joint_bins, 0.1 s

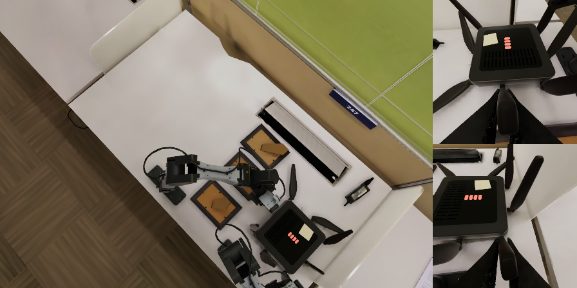R joints -103 69 42 -72 -48 -102, 90 -400 112, 74 -8 -67, -10 -100 1, 15. L joints -45 105 70 -17 34 39, 253 -157 103, -5 -76 -65, -99 10 -4, 15. Camera 38 -50 1384, 18 18 -97, 71 -70 0

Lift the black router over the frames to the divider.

128 128 128 129 129 127 148 128 128 128 128 129 128 146
